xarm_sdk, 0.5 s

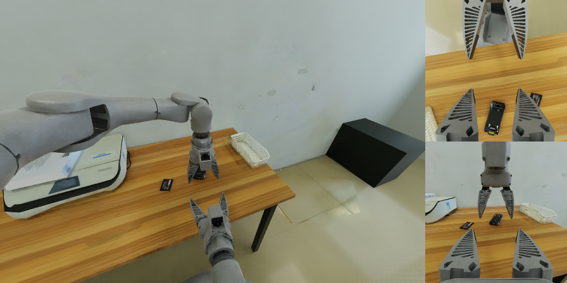R 431 43 112, 94 19 -29, 19 -98 0, 119. L 529 63 115, 0 0 -100, -19 98 0, 119. Base. Camera 54 27 666, 81 -1 -58, -1 -100 0
right.set_servo_cartesian([431.4, 43.3, 111.8, -179.6, -73.0, 10.7])
right.set_gripper_position(840)
left.set_servo_cartesian([529.4, 62.7, 115.4, 179.9, -0.1, -168.9])
left.set_gripper_position(842)
base.move(0.0, 0.0, 0.0)

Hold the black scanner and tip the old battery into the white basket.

right.set_servo_cartesian([431.2, 43.3, 111.7, -179.5, -73.0, 10.6])
right.set_gripper_position(838)
left.set_servo_cartesian([529.5, 62.8, 115.4, 179.8, 0.0, -168.9])
base.move(15.2, 19.1, -1.4)
